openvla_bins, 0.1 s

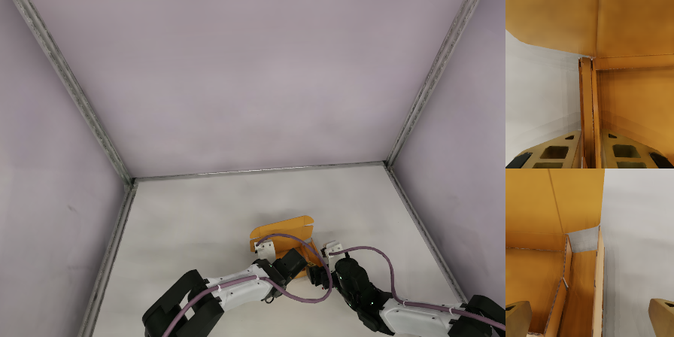R 220 289 836, -27 -22 94, 94 -28 20, 76. L 41 326 853, -9 16 98, 98 -17 12, 9. Camera 884, -3 -68 -73

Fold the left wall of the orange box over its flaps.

127 126 130 128 128 128 208 128 128 128 128 128 128 19
